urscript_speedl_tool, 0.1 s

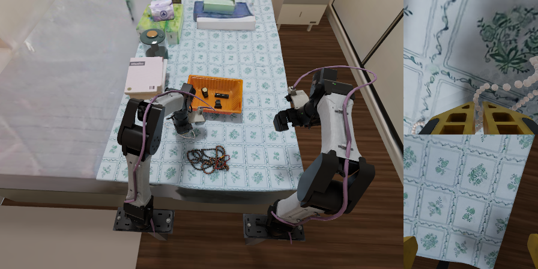R 319 645 437, -7 96 28, 98 1 20, 94. L -88 822 527, -2 99 10, 35 10 -93, 5. Camera 843, 0 85 52, 100 0 0

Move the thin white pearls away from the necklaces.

speedl(in_tool([0.000, 0.000, 0.000, 0.00, 0.00, 0.00]), a=5) # right
rq_move(0) # right
speedl(in_tool([0.000, 0.000, 0.000, 0.00, 0.00, 0.00]), a=5) # left
rq_move(255) # left
